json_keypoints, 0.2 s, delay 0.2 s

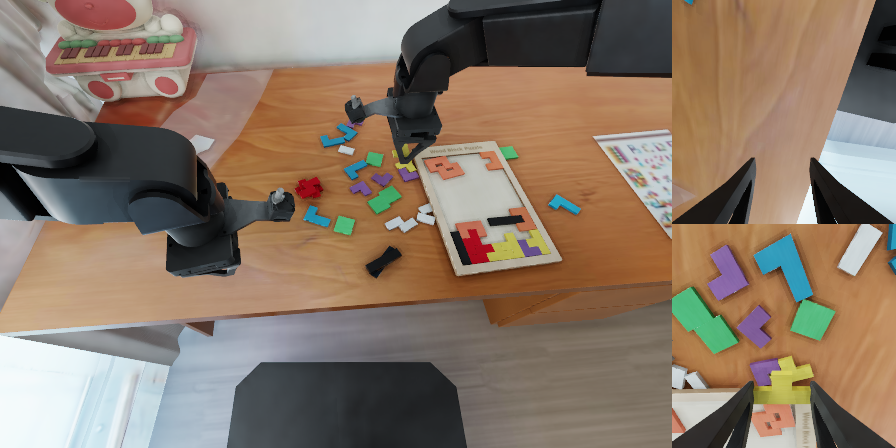R 603 -94 51, -3 0 -100, 100 8 -3, 43. L 382 175 79, 0 -1 -100, -97 -24 0, 41. Base. Camera 219 25 449, 50 0 -87, 0 -100 0
{"right": {"points": [606.1, -93.6, 171.4, 571.5, -96.3, 52.3, 634.1, -90.9, 50.6]}, "left": {"points": [381.6, 176.1, 198.8, 352.4, 167.9, 78.7, 411.8, 182.5, 78.9]}, "base": [0.0, 0.0, 0.000]}

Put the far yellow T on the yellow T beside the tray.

{"right": {"points": [608.7, -99.8, 169.0, 579.5, -104.1, 49.4, 634.7, -95.4, 48.7]}, "left": {"points": [381.5, 176.1, 198.9, 351.2, 167.6, 78.8, 412.9, 182.7, 78.9]}}
